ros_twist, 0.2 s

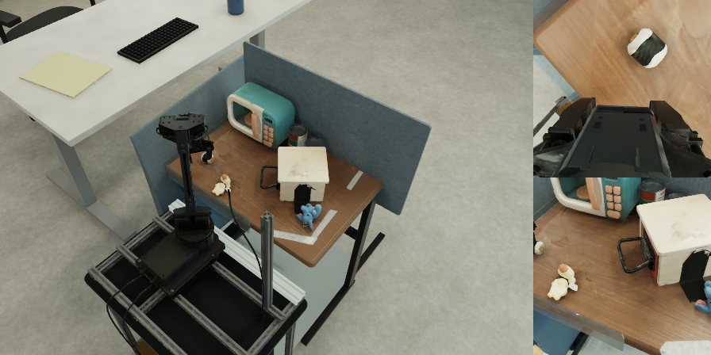R 207 206 71, 0 -1 -100, 83 -56 1, 49. Camera -397 -598 1041, 51 45 -73, 65 -76 0

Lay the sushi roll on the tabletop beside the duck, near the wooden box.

twist: {linear: {x: 0.040, y: 0.023, z: -0.002}, angular: {x: 0.02, y: 0.01, z: 0.75}}
gripper: {position: 0.050}
